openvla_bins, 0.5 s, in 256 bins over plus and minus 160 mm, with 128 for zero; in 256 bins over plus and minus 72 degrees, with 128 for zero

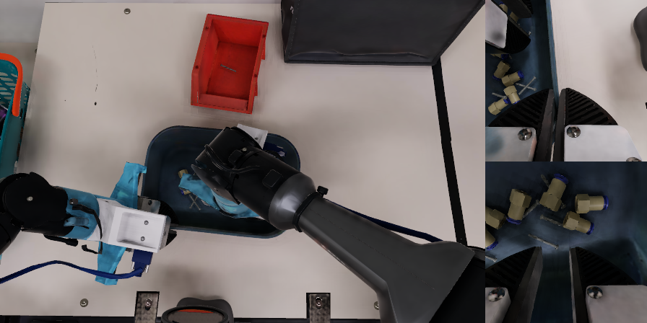R -7 79 661, 2 31 95, 97 24 -10, 24. L -116 102 621, 53 24 81, -23 96 -14, 4. Camera 691, 0 -28 -96

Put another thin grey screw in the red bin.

126 133 126 127 121 107 69 128 128 128 128 128 128 0
